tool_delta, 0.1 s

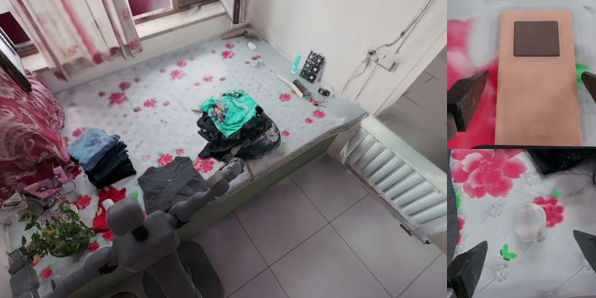R 6 1558 922, -27 86 43, 84 0 54, 88. L -1282 1687 352, -48 76 44, 67 0 74, 88. Camera 1701, 0 82 58, 100 0 0

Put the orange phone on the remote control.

R500500500500500500501 L496500504500500500501
